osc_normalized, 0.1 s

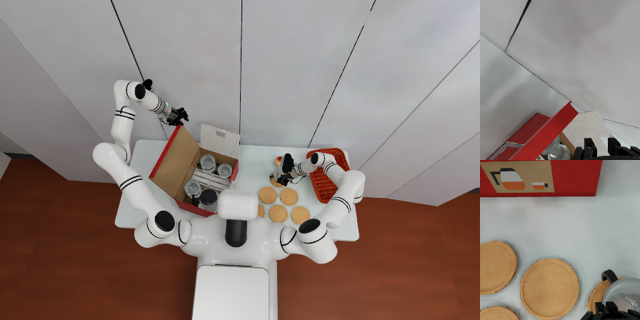R 380 -191 61, 8 40 -91, 98 -19 0, 5. L 483 258 391, 31 -30 -90, 52 -75 42, 22. Camera -180 -20 1355, 46 3 -89, 7 -100 1

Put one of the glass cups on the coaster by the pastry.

[0.001, -0.002, -0.003, 0.000, 0.000, 0.000, 1.00, 0.000, 0.000, 0.000, 0.000, 0.000, 0.000, 0.28]
